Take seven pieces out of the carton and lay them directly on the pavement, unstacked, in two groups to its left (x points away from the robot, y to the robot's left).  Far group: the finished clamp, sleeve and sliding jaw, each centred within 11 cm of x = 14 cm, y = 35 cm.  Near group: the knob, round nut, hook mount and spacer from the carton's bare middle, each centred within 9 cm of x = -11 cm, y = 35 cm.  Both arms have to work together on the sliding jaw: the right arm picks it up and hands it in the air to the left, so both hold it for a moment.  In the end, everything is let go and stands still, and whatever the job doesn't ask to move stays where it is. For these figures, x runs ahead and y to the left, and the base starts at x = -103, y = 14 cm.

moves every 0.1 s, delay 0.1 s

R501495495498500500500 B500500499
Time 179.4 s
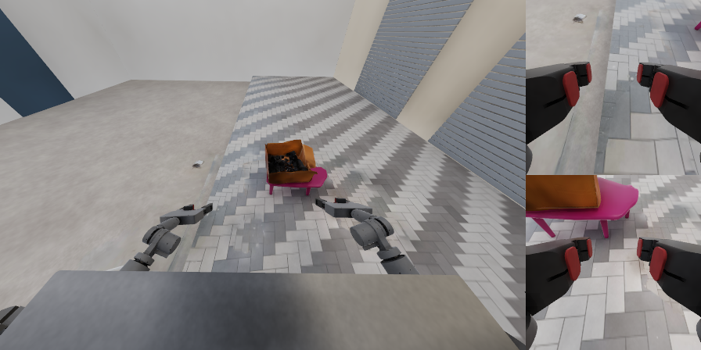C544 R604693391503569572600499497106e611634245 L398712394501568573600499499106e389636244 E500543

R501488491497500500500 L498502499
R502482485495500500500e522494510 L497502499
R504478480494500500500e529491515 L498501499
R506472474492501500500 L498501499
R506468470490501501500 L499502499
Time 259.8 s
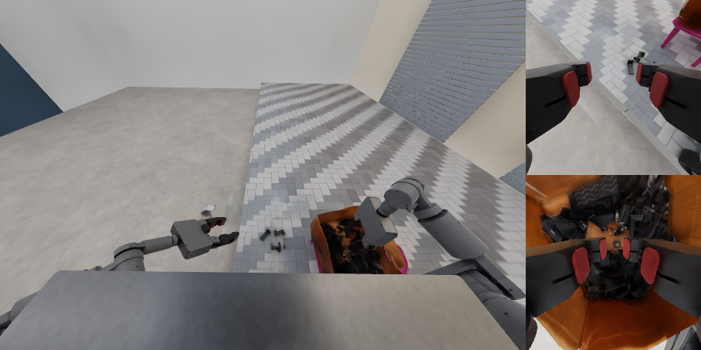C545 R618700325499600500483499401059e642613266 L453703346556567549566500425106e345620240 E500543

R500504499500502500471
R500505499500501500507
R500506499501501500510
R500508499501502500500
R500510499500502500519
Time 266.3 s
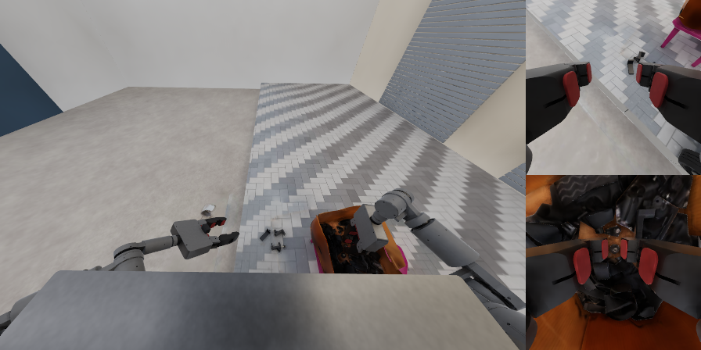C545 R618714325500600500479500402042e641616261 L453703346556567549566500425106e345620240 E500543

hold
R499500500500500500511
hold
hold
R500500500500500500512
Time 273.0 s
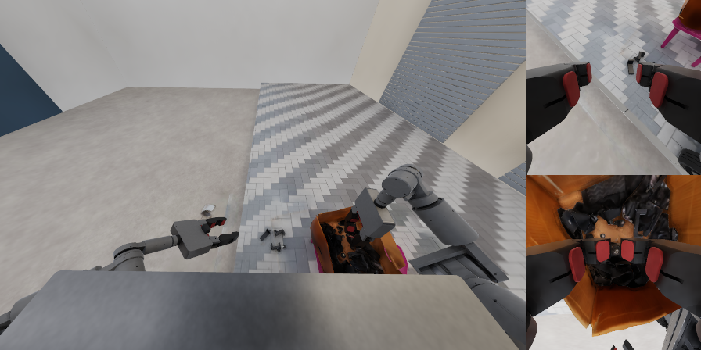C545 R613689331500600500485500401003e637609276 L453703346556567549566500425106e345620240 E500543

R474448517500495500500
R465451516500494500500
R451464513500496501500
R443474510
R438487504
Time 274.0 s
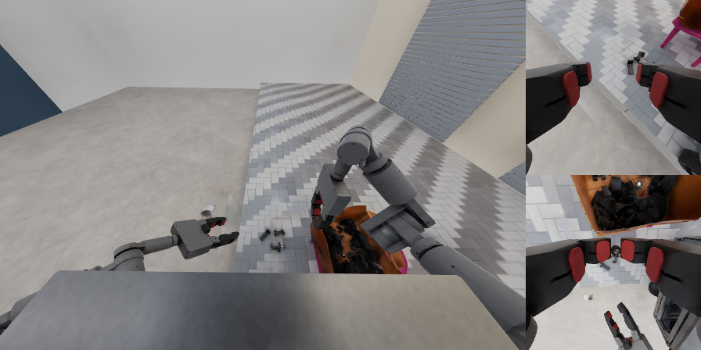C545 R562666339499600499493499400003e602595300 L453703346556566549566500425106e345620240 E500543

R444526484
R448532480498500500500
R457539475497500500500
R462543473498500500500
R467546470497499500500
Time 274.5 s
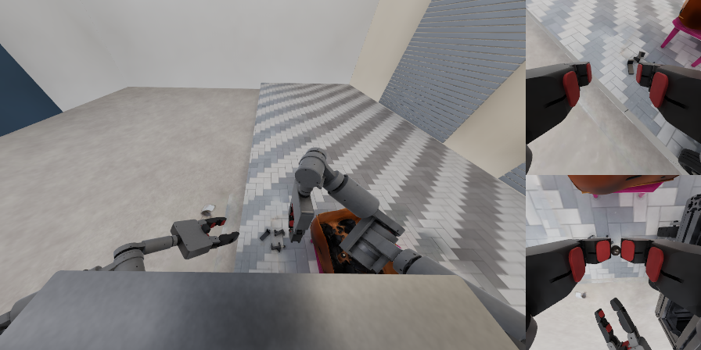C545 R536681330499600497492497400003e584601295 L453703346556566549566500425106e345620240 E500543

R470548470497499500500e489516484
R472549470497500500500e491514485
R472549470
R472549469498500500500
R473550470497500501500
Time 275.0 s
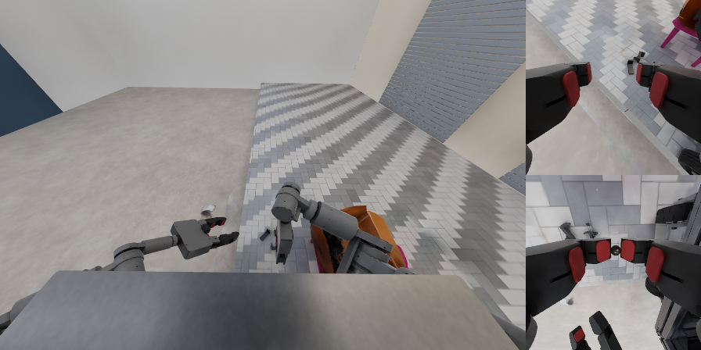C545 R520707314499600492493492401003e576609286 L453703346556566549566500425106e345620240 E500543

R477552473e487507486
R480554474498500500500e486505486
R487554479
R492553484
R497547488
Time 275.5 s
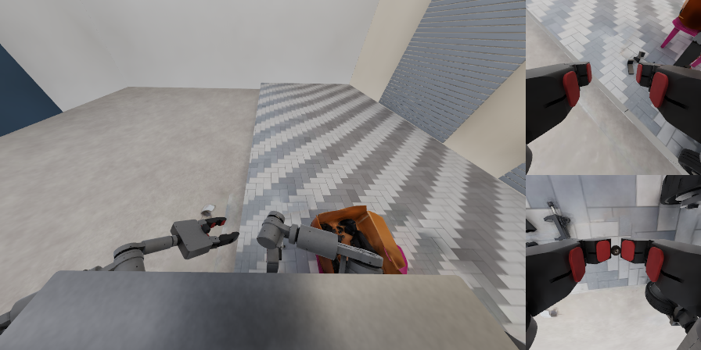C545 R510734302499599489492489401003e568613278 L453703346556566549566500425106e345620240 E500543

R499542493
R499534496
R499527500
R498518501
R499514501 L500502501
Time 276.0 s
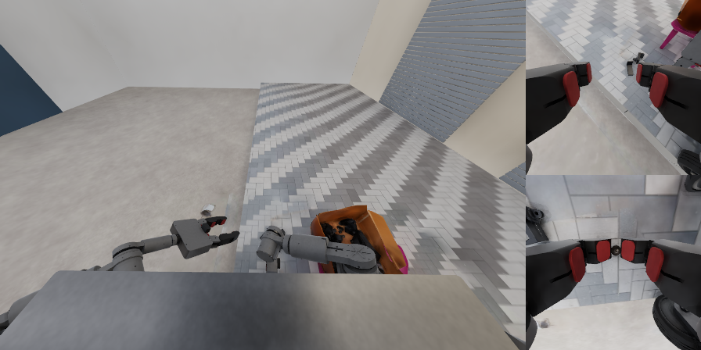C545 R510751299499599489492489401003e563610278 L453701347557566549566500425106e345620240 E500543

R499506500
R499502500
R500501501500499499496
Re501503498
Re502505497
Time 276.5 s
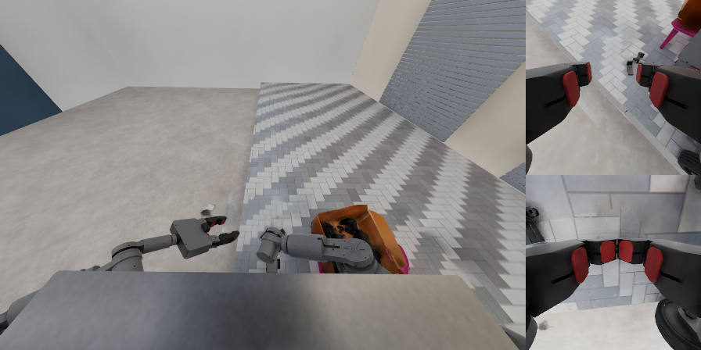C544 R515756298499599490493490401002e565610278 L457704345557566549566500425106e349623238 E500543

R499500500500500500509e503506496
Re503506496
hold
hold
hold
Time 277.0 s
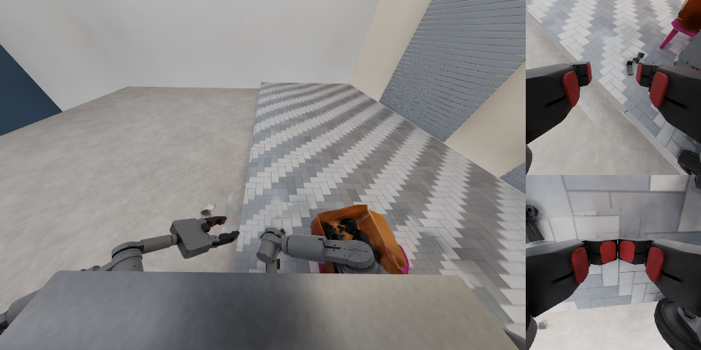C544 R514756298499600490493490401002e566611278 L457704345557566549566500425106e349623238 E500543

hold
hold
hold
R500493500500500500490
R500485500
R501474502500500500540
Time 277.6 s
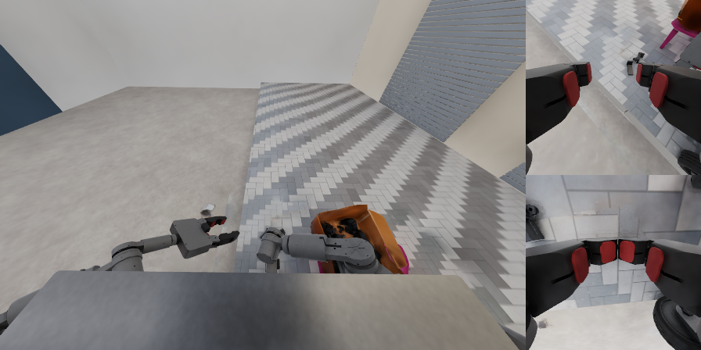C544 R514755297499599490493490401002e567610279 L457704345557566549566500425106e349623238 E500543

R502468503500500500540
R504459507500500500540
R506452511501500500540
R507447516501500500540
R508445518500500499533e516488513
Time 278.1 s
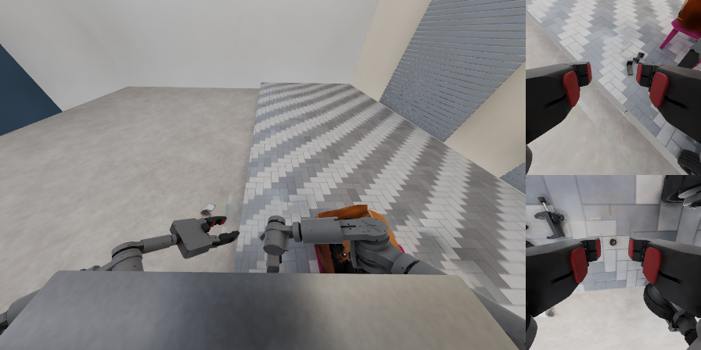C544 R514733299498599490494490401080e578602291 L457704345557566549566500425106e349623238 E500543

R507451516500500499531e511494507
R507458513500500500511
R505466509
R504473509
R502486504e500504498
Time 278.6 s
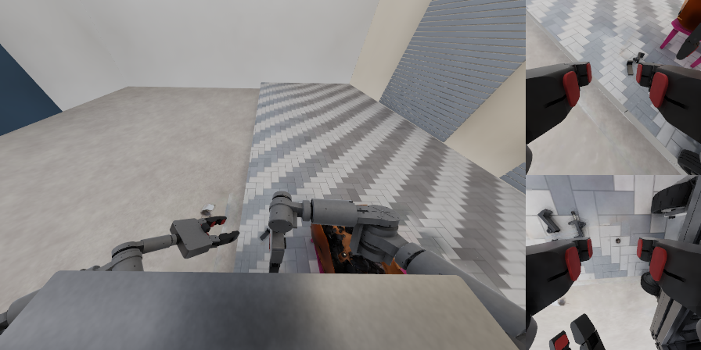C544 R518711307498599490493490401106e584596297 L457704345557566549566500425106e349623238 E500543

R500496501e498509495
hold
hold
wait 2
R505493505
R510486510501500500500
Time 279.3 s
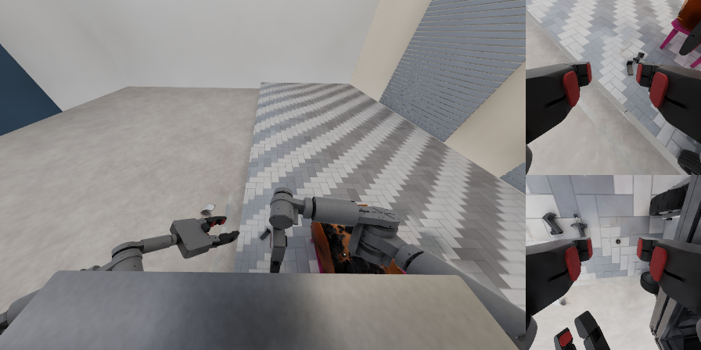C544 R518708307498599490493490401106e585597297 L457704345557566549566500425106e349623238 E500543

R514479516502500500500
R517474519e511501502
R522467524502500499500e512501502
R525464526503500499500
R527459530504500500500
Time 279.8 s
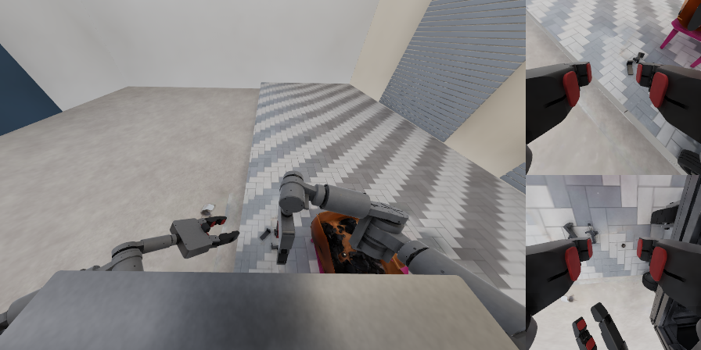C544 R527694316499600493493493401106e590595299 L457704345557566549566500425106e349623238 E500543

R530456531503500500500
R534457530503500500500e514494504
R538458529503500500500e513500502
R545465525503500499500
R549468523
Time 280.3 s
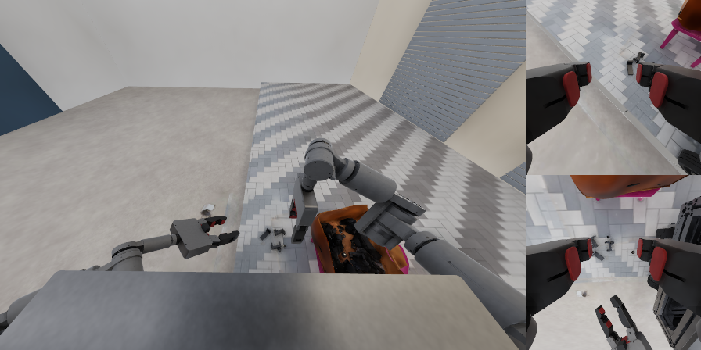C544 R545673332499600499494499400106e600590302 L457704345557566549566500425106e349623238 E500543

R555475517e527504499
R559481513e529509496
R562490507
R563495504
R564499501
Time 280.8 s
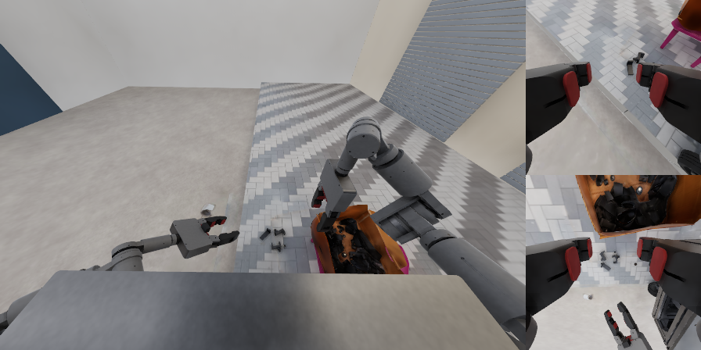C544 R575662339500600500494500400106e616590301 L457704345557566549566500425106e349623238 E500543

R564501499e537513484
R562510496e536518479
R560519493
R551532489500502500500
R543542485
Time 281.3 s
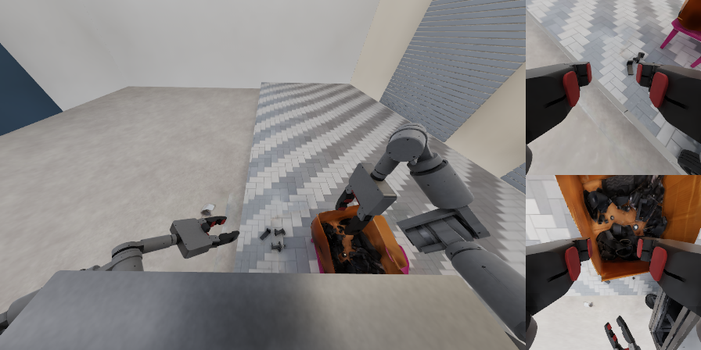C544 R606668336500600500494500400106e636597290 L457704345557566549566500425106e349623238 E500543

R533548482
R525549482500502500500
R518544485
R516539487e508520471
R513531489e505517476
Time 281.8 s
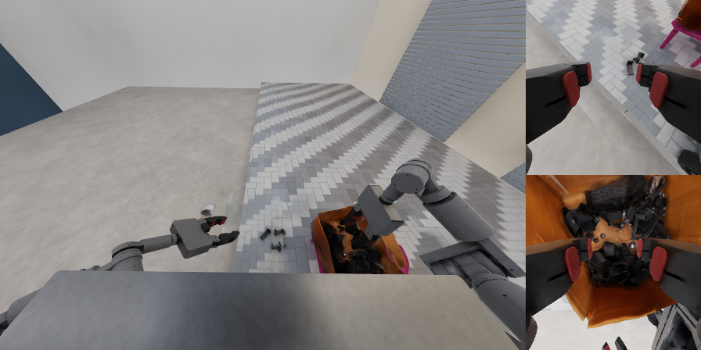C544 R620691328499600500491499400106e648608273 L457704345557566549566500425106e349623238 E500543

R511526490500501500500
R507518494
R505512495
R502506498
R501502499
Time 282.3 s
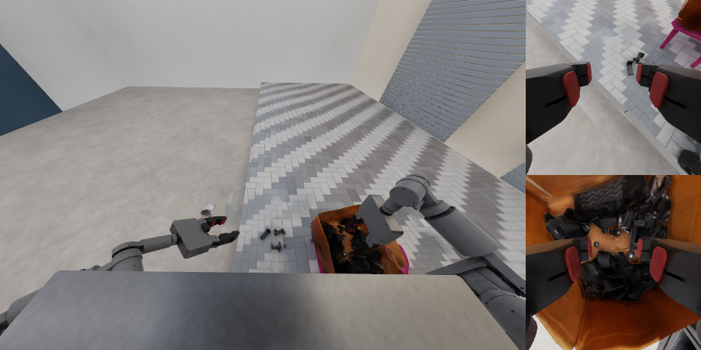C544 R624701324499600500490500400106e650613265 L457704345557566549566500425106e349623238 E500543

hold
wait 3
R500501500500501501460
R501501499500501502460
R503501498501502504460
R504502497501503505460
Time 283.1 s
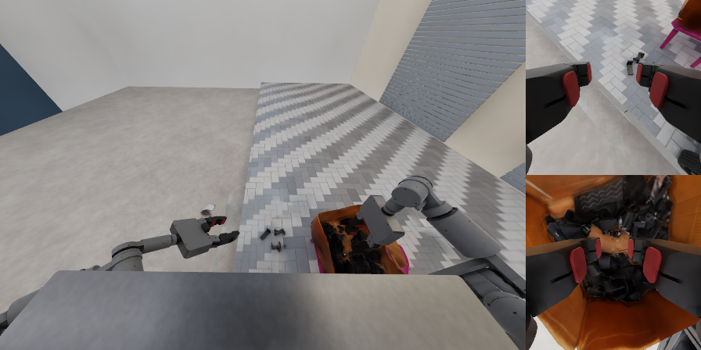C544 R625701324497600501489500401041e651613263 L457704345557566549566500425106e349623238 E500543

R505503497501504506500
R505505497501504507481
R505506497500504506500
R504506497500503506500
R502505498501502505505
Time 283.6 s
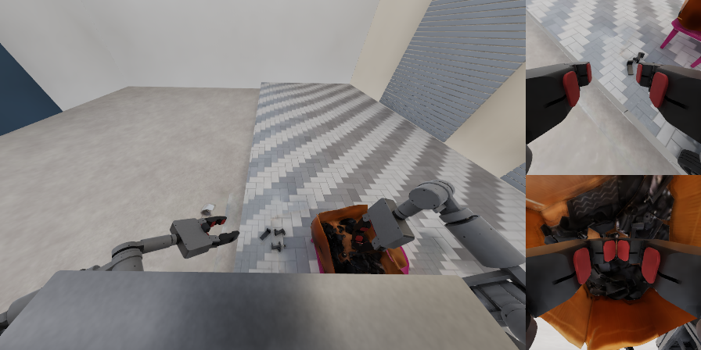C544 R627703323487599502482500402003e655613256 L457704345557566549566500425106e349623238 E500543

R502504498501502503505
R501508499500501501505
R500512500500500500505
R500512501500500500505
R500511500
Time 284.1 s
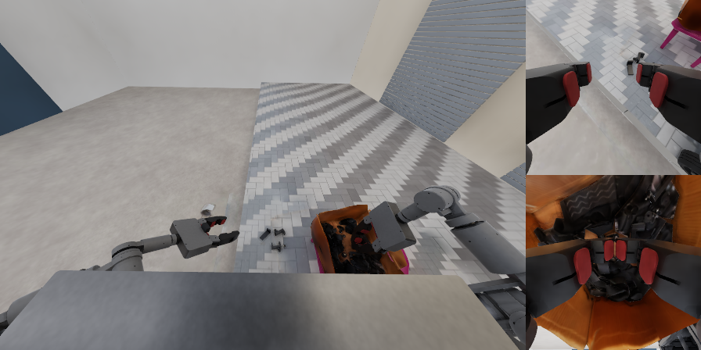C544 R628707322483598504480500402006e657613252 L457704345557566549566500425106e349623238 E500543

R500507500
R500505500
R500503500
hold
R500500500500500500505
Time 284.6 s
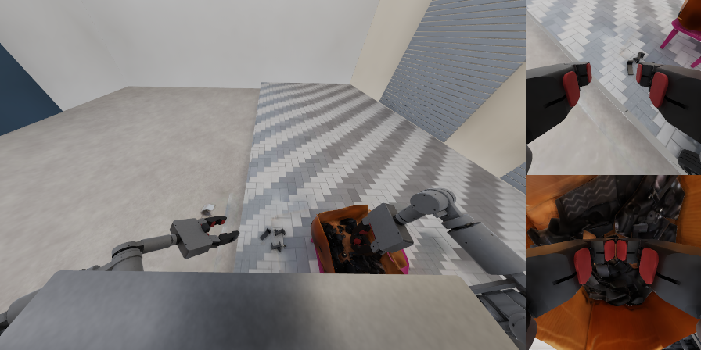C544 R628709322482598503481500402003e656614252 L457704345557566549566500425106e349623238 E500543

R500500500500500500505
R500500500500500500505
hold
hold
hold
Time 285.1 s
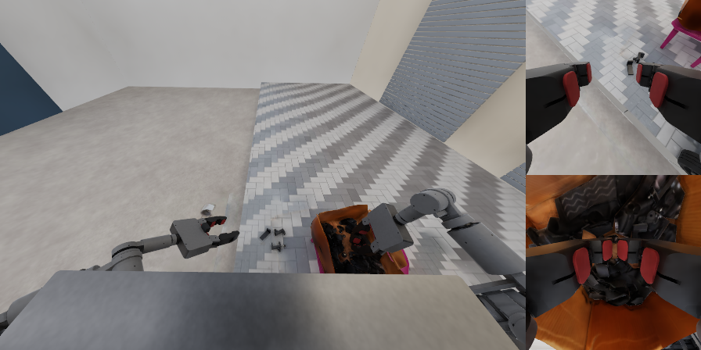C544 R627709322482598503481500402005e656614252 L457704345557566549566500425106e349623238 E500543

hold
hold
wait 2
R500501500500500500505
R500501500500500500505
R500500500500500500505
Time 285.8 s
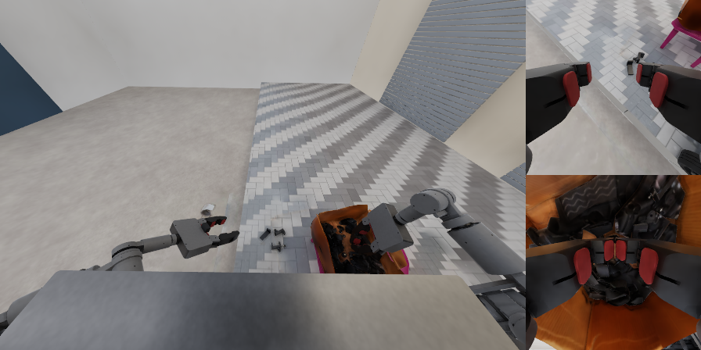C544 R627709322482598503481500402006e656614252 L457704345557566549566500425106e349623238 E500543

hold
hold
hold
hold
R500501500500500500505
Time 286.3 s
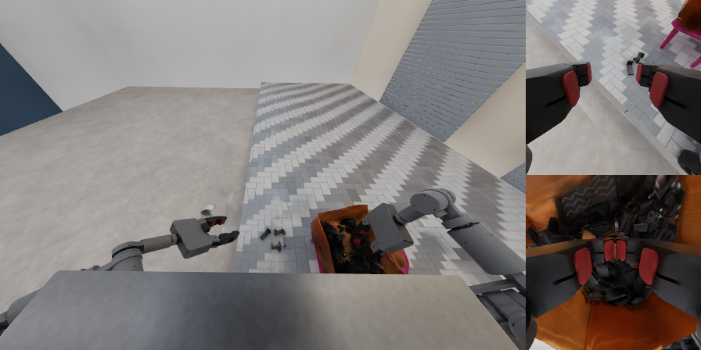C544 R627709322482598503481500402003e656614252 L457704345557566549566500425106e349623238 E500543

R500500500500500500505
hold
hold
hold
R500501500500500500505
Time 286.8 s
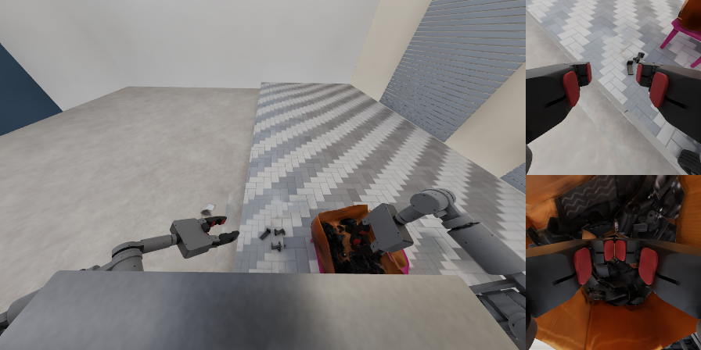C544 R627709322482598503481500402003e656614252 L457704345557566549566500425106e349623238 E500543

hold
hold
hold
hold
R500500500500500500505
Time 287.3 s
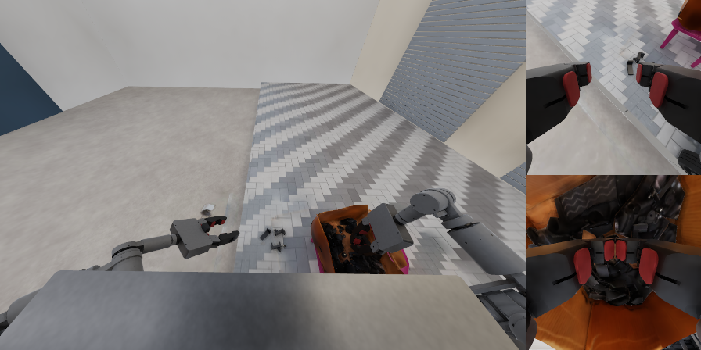C544 R627709322482598503481500402003e656614252 L457704345557566549566500425106e349623238 E500543

R500500500500500500505
hold
hold
hold
R500500500500500500505
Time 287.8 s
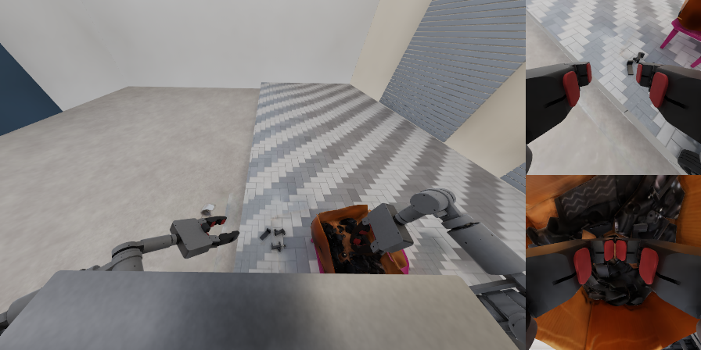C544 R627709322482598503481500402003e656614252 L457704345557566549566500425106e349623238 E500543

hold
hold
hold
R500501500500500500505
R500500500500500500505
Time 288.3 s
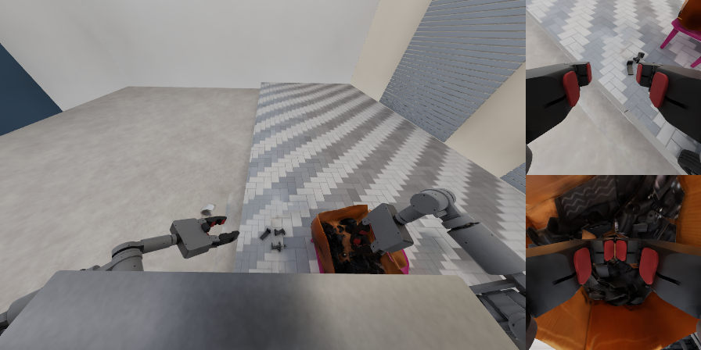C544 R627709322482598503481500402003e656614252 L457704345557566549566500425106e349623238 E500543

R500500500500500500505
hold
hold
hold
hold
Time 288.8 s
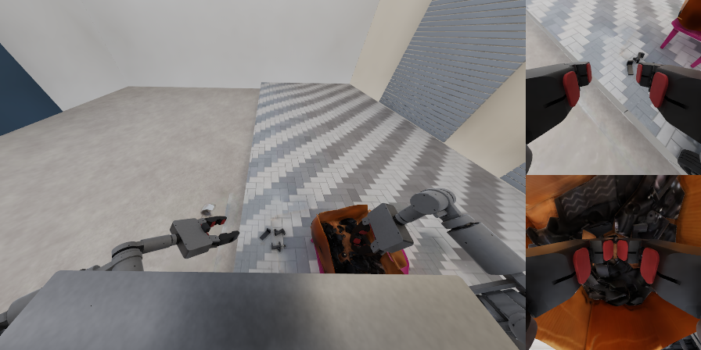C544 R627709322482598503481500402003e656614252 L457704345557566549566500425106e349623238 E500543

hold
R500500500500500500505
hold
hold
hold
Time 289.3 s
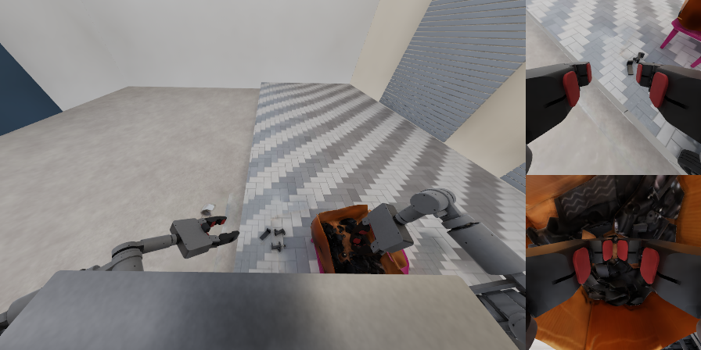C544 R627709322482598503481500402004e656614252 L457704345557566549566500425106e349623238 E500543

hold
R500503499500500500505
R499506498500500500505
R500507498500500500505
R501507499
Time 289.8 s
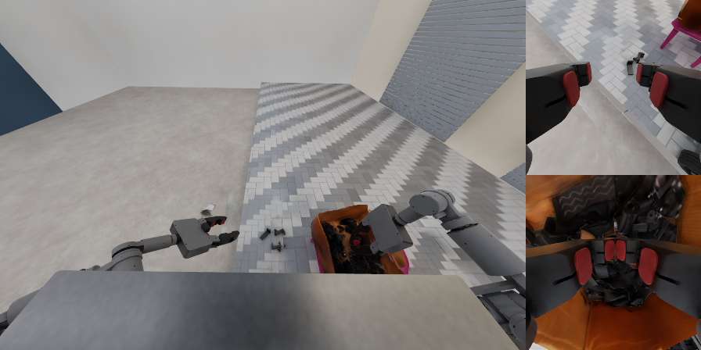C544 R627710322482598503481500402003e656614251 L457704345557566549566500425106e349623238 E500543

R501506500
R500505500
R500504500500500500505
R500504500
R498503500500508500500
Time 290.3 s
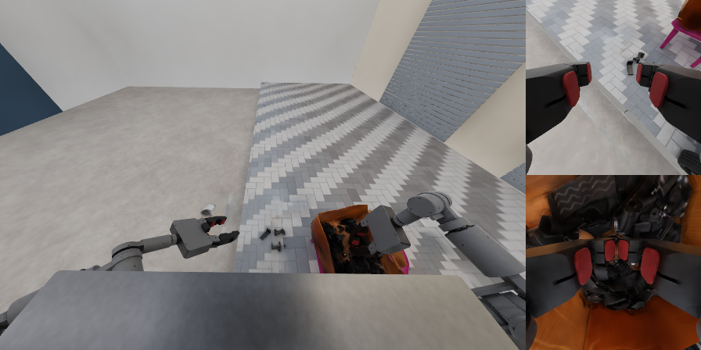C544 R627713322482598504481500402005e655615250 L457704345557566549566500425106e349623238 E500543

R496502502500515500500
R495501502500521500500
R494501502500524500500
R495502503499527500500
R495502504499529500500
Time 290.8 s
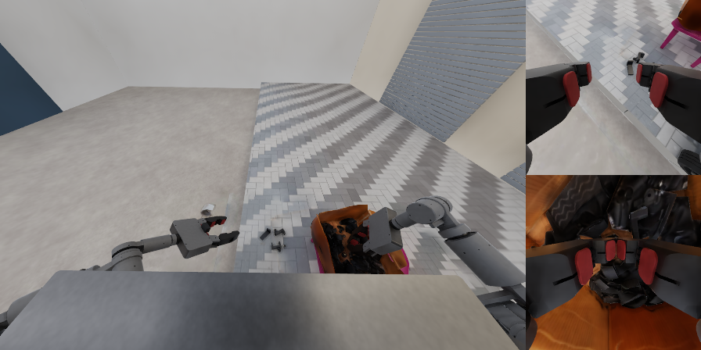C544 R625713324484598510451501413004e653619247 L457704345557566549566500425106e349623238 E500543

R495501504500530500500
R496502504500531500500
R497502504500532500500e478518498
R498502505500533500500e474518500
R498502504499535501505
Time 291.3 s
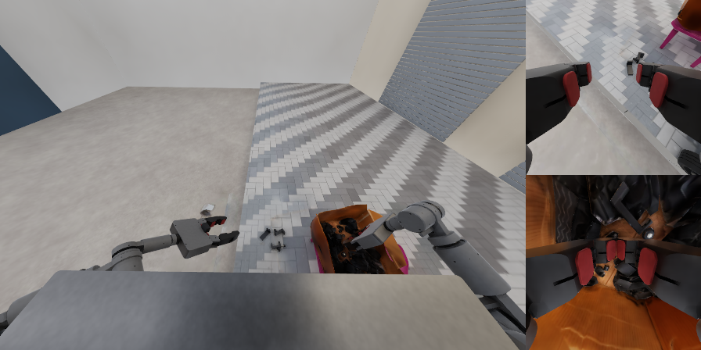C544 R624713327492598517413502451004e646625245 L457704345557566549566500425106e349623238 E500543

R498501505499536501500
R498499502500521500500
R498498500500506500500
R499493499
R500488499
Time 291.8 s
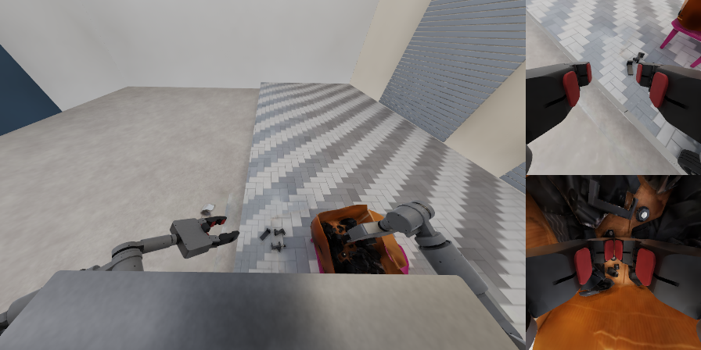C544 R624712328499598518401501487005e638629247 L457704345557566549566500425106e349623238 E500543

R500484499500500500505
R499482500
R501486499498483498500
R502491497496466497500
R504493496496461496540e512488515
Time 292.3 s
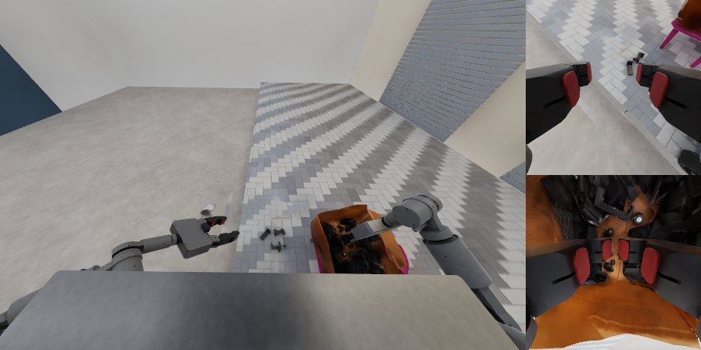C544 R623705327497599515405501470007e640627252 L457704345557566549566500425106e349623238 E500543

R503493496496461496540e508489515
R502494497496461496540
R501495498496460496540
R502496498496460496540
R501496498496461496524
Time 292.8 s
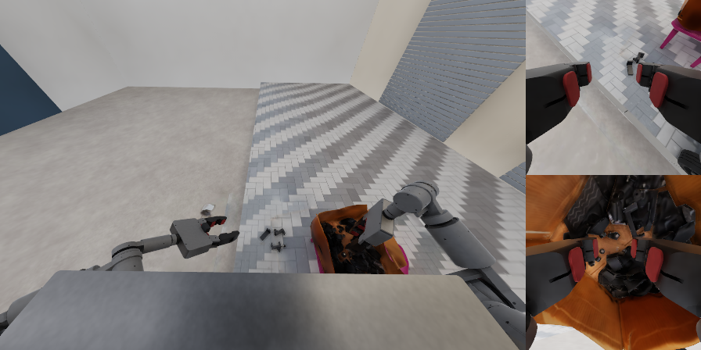C544 R624702326497600505450503414092e646619260 L457704345557566549566500425106e349623238 E500543

R501496499497469497508
R501497500498477498500
R501499500499489499500e498500503
R500499499e497503500
hold
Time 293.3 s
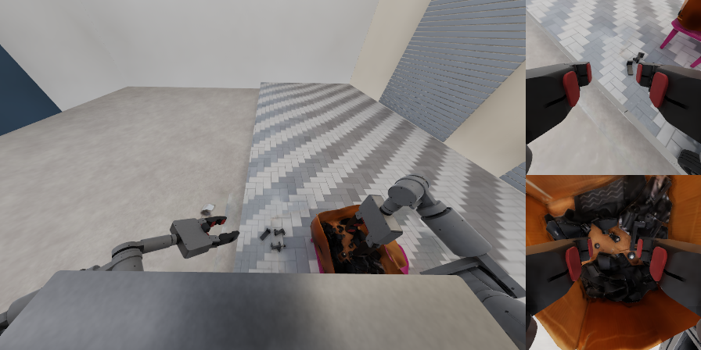C544 R624701325499600500489500401106e647615265 L457704345557566549566500425106e349623238 E500543

hold
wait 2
R501501500500496499460
R501501500501492499460
R502501499501485498460
R504502497500480497460
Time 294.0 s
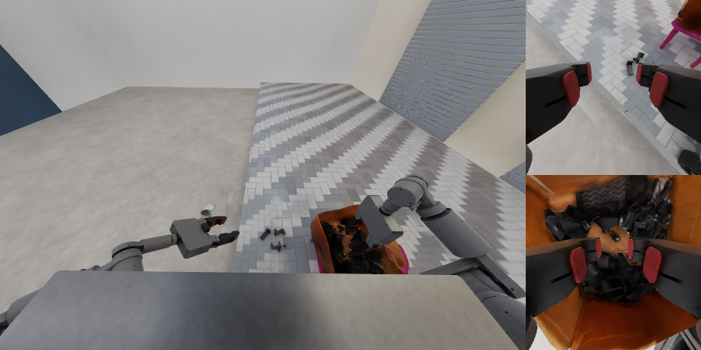C544 R624701324500600500498500400041e647615265 L457704345557566549566500425106e349623238 E500543

R504504497501477497500
R504505498501475497481
R504507497501476497500
R504508497501477497500
R503506498500484498505
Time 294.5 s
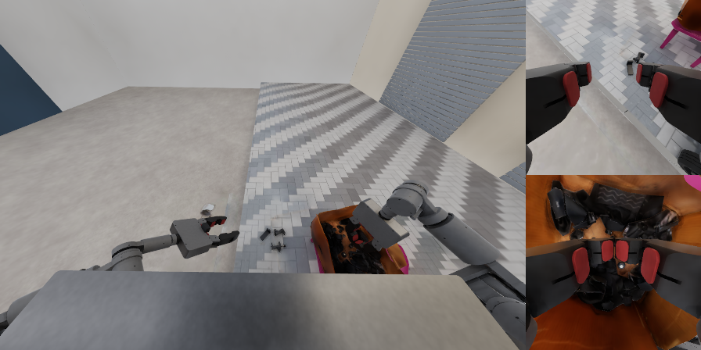C544 R626703323505600503540501408008e650614262 L457704345557566549566500425106e349623238 E500543

R502504499500490498500
R501509499500495499500
R500513500500498500505
R500514500500500500505
R500514500500500500505
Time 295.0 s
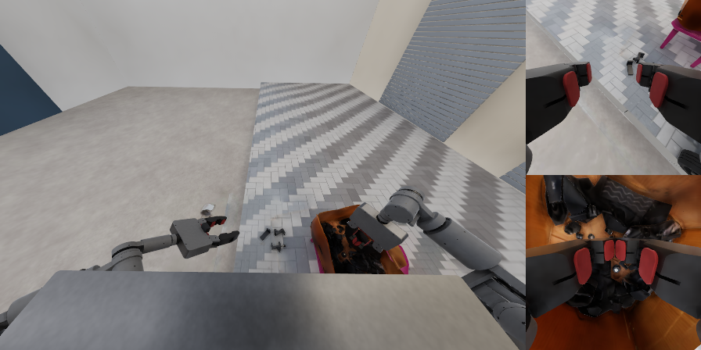C544 R627708323507600504551500414007e651614260 L457704345557566549566500425106e349623238 E500543

R500512500
R500510500e496507496
R500508501e496506496
R500507500500500500505
R500507500
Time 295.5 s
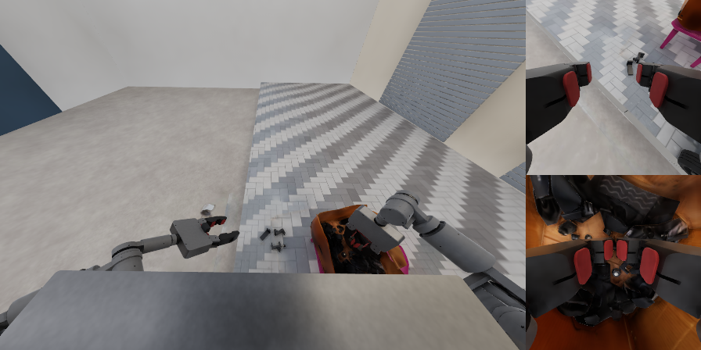C544 R627712323507600504551500414006e650616258 L457704345557566549566500425106e349623238 E500543

R500508500
R500500500
R500500500
R501497501
R500495501
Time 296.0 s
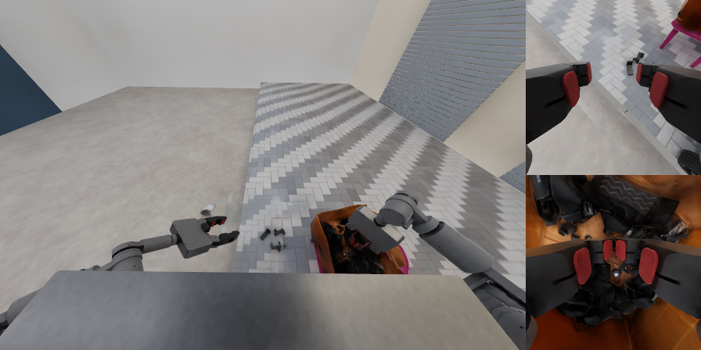C544 R627713323507600505551500414005e650616258 L457704345557566549566500425106e349623238 E500543

R502493502
R501494501
R500496500
R500496500500501500505
R499492500
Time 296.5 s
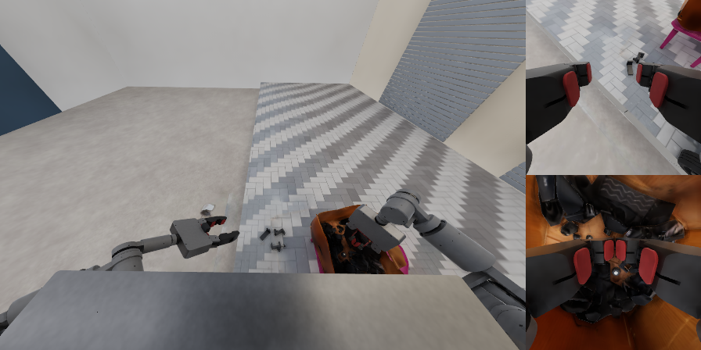C544 R627710323507600504551500414007e650616259 L457704345557566549566500425106e349623238 E500543

R499488500
R500484500
R500482500500500500505
R498487503500507501540
R496492505499515503540
